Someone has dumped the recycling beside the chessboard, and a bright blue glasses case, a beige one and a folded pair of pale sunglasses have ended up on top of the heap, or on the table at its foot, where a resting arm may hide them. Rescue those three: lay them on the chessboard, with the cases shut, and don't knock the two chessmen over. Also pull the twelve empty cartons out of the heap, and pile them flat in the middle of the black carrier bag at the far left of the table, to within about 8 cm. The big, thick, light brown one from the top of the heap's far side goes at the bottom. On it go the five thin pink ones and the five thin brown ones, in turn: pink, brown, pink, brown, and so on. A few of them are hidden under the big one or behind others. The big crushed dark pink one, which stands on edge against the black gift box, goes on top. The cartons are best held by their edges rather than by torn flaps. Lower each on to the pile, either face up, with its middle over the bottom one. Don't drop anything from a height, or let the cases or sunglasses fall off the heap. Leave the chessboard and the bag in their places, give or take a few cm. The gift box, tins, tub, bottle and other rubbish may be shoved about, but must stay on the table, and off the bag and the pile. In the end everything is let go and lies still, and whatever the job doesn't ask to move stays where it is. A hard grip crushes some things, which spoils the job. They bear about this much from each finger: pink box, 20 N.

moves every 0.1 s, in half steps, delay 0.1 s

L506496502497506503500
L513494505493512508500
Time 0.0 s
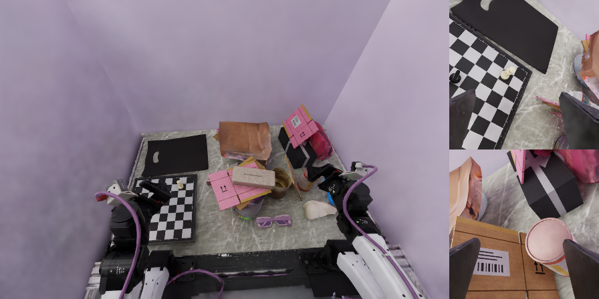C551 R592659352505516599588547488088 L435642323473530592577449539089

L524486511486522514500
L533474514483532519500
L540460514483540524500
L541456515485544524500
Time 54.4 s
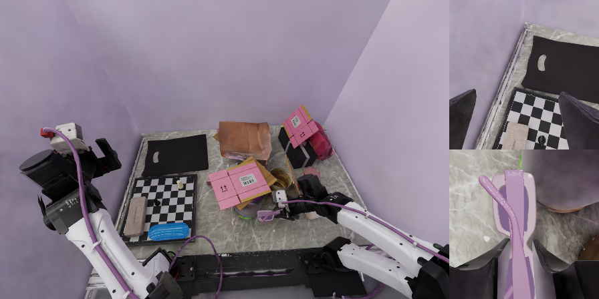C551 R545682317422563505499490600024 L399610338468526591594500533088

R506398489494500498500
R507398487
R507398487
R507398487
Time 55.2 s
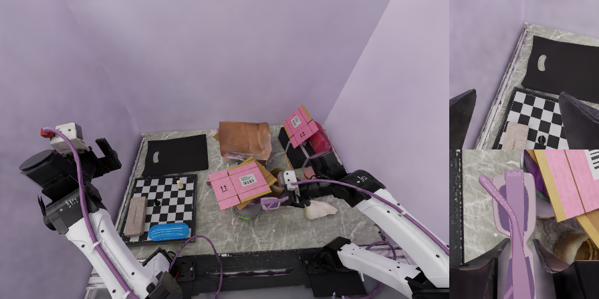C551 R544651317422563504497490599024 L399610338468526591594500533088

R425398497493500495500
R406398503493504495500
R399400509495508496500
R396408512495510496500
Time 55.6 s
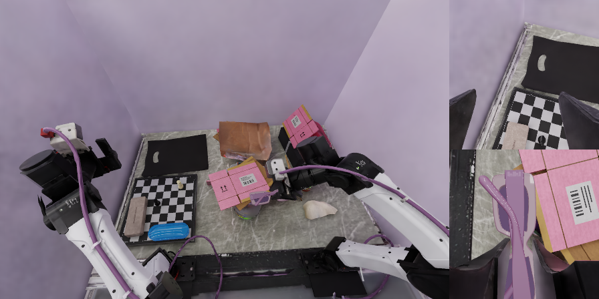C551 R529636316423564498491491599024 L399610338468526591594500533088

R393412513495510496500
R400430513497510497500
R409448512497510497500
R421462508497510497500
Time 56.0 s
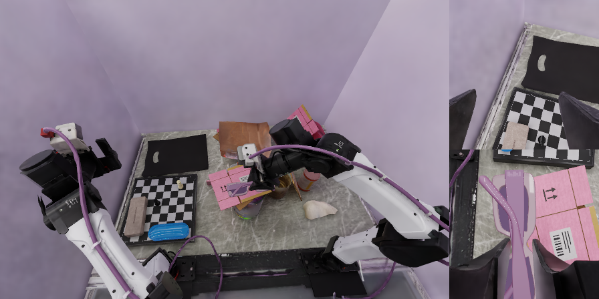C551 R511625318424565497489492599024 L399610338468526591594500533088

R449470507496510499500
R444476508498508499500
R436484507
R414482508499504502500
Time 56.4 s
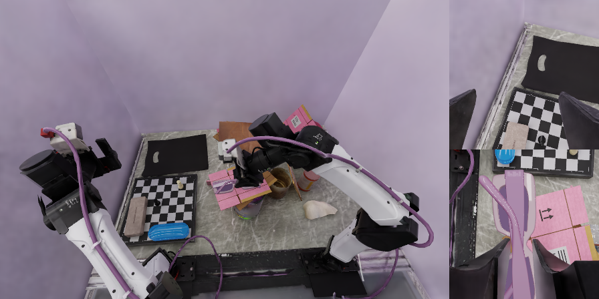C551 R502622319425566497490494599024 L399610338468526591594500533088

R432488506
R436502507500504500500
R439508506500504500500
R421506506
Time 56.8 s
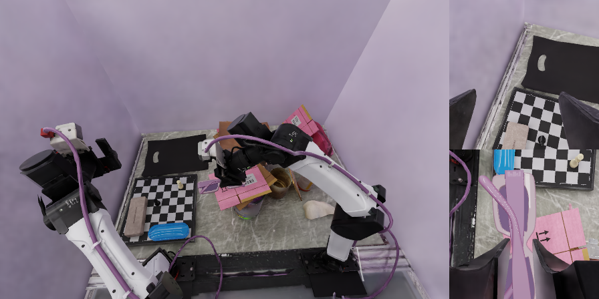C551 R491624320426568495489495599024 L399610338468526591594500533088

R435506504502502505500
R439520506
R438520508502502505500
R422522511503502510500
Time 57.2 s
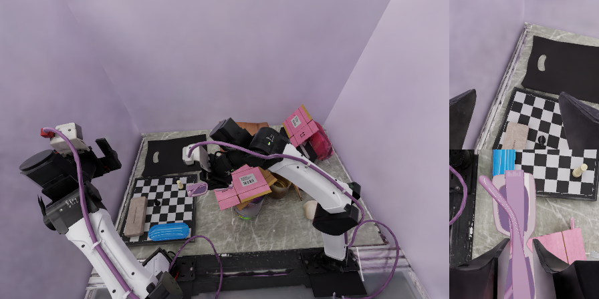C551 R482630320428569493487496599024 L399610338468526591594500533088

R428516511503502510500
R426522512503502510500
R426516512505502515500
R417516513507502517500
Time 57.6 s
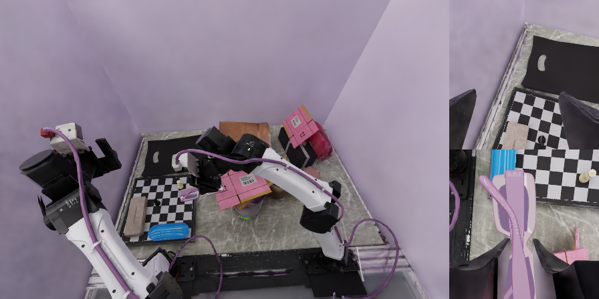C551 R473638321430571490485498599024 L399610338468526591594500533088

R430510511507502517500
R428526511504502514500
R426534512504504512500
R419546512504502512500
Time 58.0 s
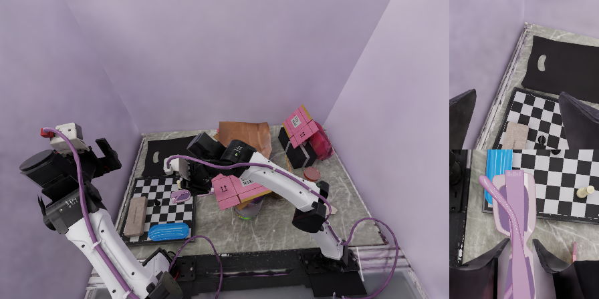C551 R465643321428568490484497599024 L399610338468526591594500533088

R432540508503502510500
R431542509503502510500
R430538511502502511500
R423540513504502514500
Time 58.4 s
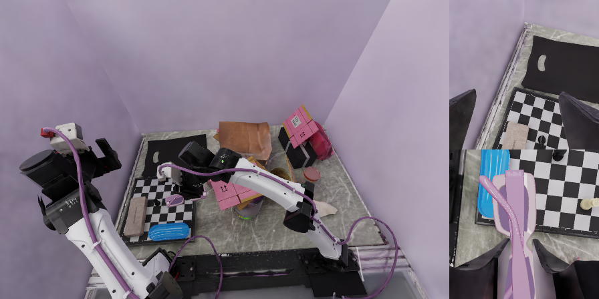C551 R458654322429570488482498598024 L399610338468526591594500533088

R433522510503502516500
R432522506503502516500
R430518505504502518500
R423518507503502520500
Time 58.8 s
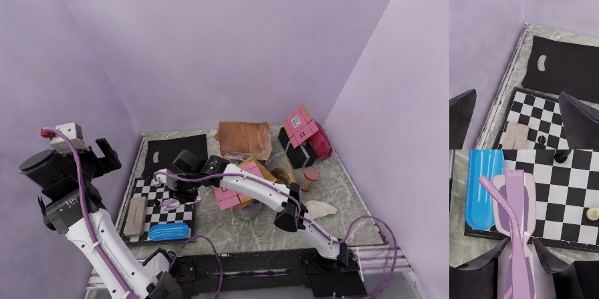C551 R451665323430570488482499598024 L399610338468526591594500533088

R428534504504502518500
R433544504503502516500
R444546501503502516500
R449554501503502516500
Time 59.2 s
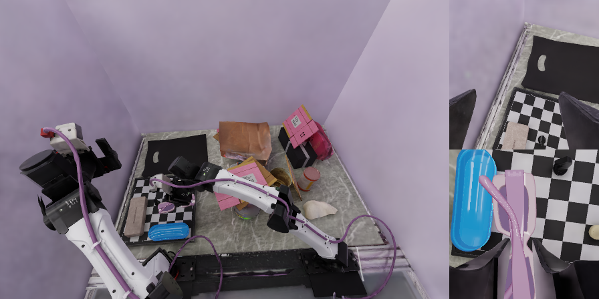C551 R444673323428568487481498598024 L399610338468526591594500533088

R454568499502502511500
R456558499502504513500
R455532501505504517500
R461528501504504514500
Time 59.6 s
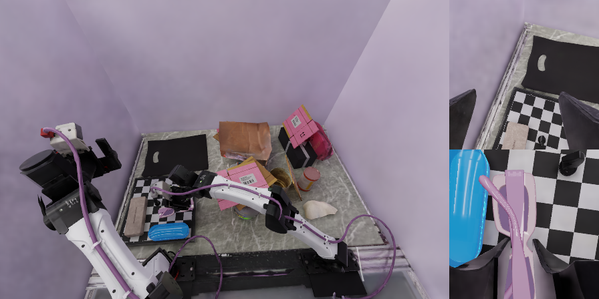C551 R442686322428568487481499598024 L399610338468526591594500533088

R463522502504504514500
R467522503504504512500
R472526501503504510500
R475522500502504507500
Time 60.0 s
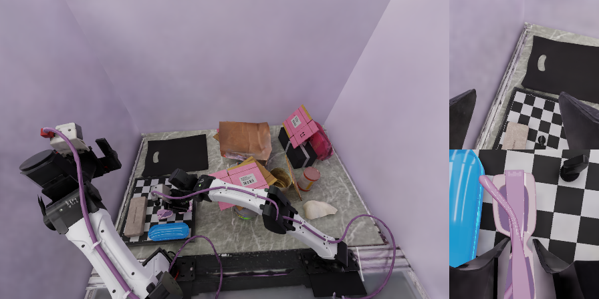C551 R440690323426566487480498598024 L399610338468526591594500533088

R475518500502504507500
R477516500502504507500
R477512500501504509500
R477510500503504510500
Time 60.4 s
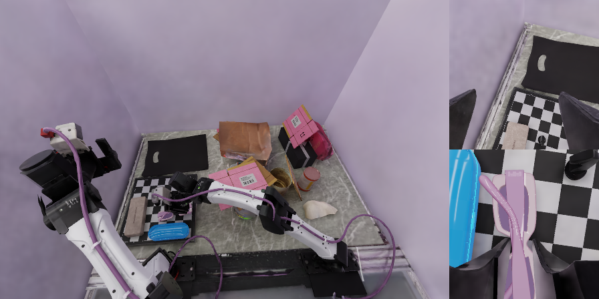C551 R439694323427567487480498598024 L399610338468526591594500533088

R478506501503504510500
R481504500502504507500
R483500500502504507500
R483498500502504507500
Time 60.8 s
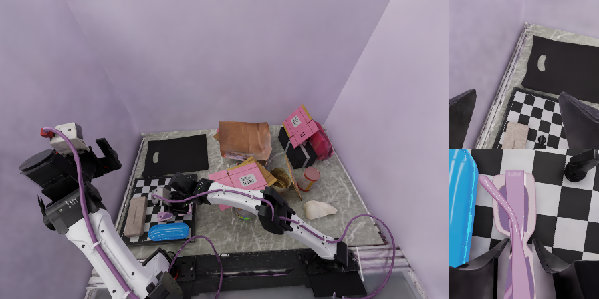C551 R438695323426566487480497598024 L399610338468526591594500533088

R483496500502504507500
R483496500502504507500
R485498499501504504500
R490502499
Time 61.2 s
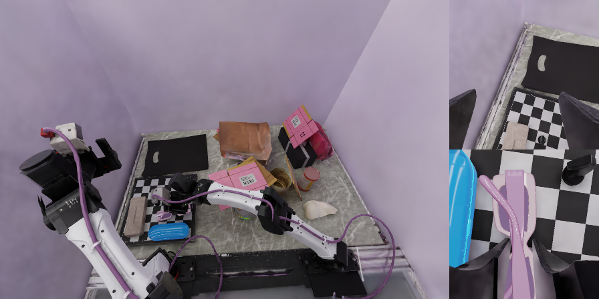C551 R437694323424564488481496598024 L399610338468526591594500533088

R496502499
hold
R499492504
R499492504
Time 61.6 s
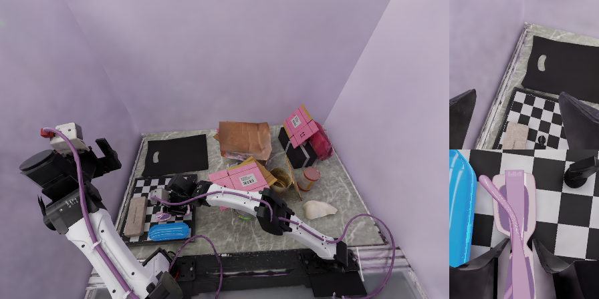C551 R436695322425565488482497598024 L399610338468526591594500533088

R501492503
R501492503
R499492502
R499494502
R501494503
R501494503
R499494502502500501525
R501494503502500501525
R499494502502500501520
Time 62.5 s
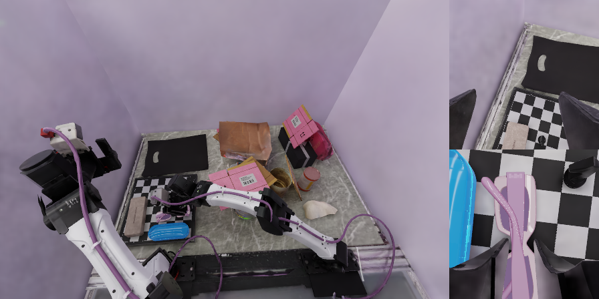C551 R436695322425565489482497598046 L399610338468526591594500533088

R499494502
R499494502
R499494502
R499494502
R499494502
R500494500
R510474501 L512510508505506493500
R518454502 L522518516508510488500
R530430504 L542534530512518477500
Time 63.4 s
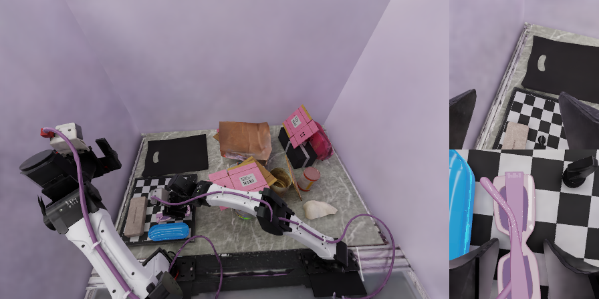C551 R436695322425565489483497598048 L399610338468526591594499533088

R543408505 L561544543518526468500
R556398503 L572544553520532462500
R570408506498500499500 L574540554520532461500
R566440506 L561524545520526469500
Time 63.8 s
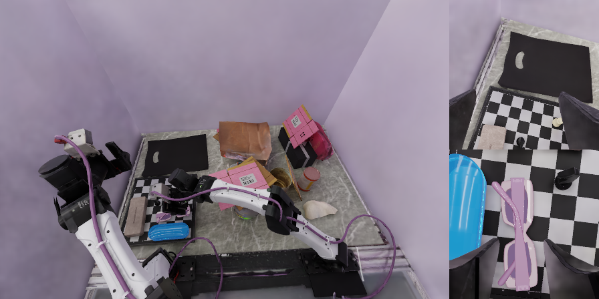C551 R441680323423563491483494598048 L407619344482525595596482523088

R571456502495502496500 L556516539519524471500
R575464497493502495500 L556514535516524472500
R583462493493502495500 L558516535516526472500
R559460495 L546512527512522479500
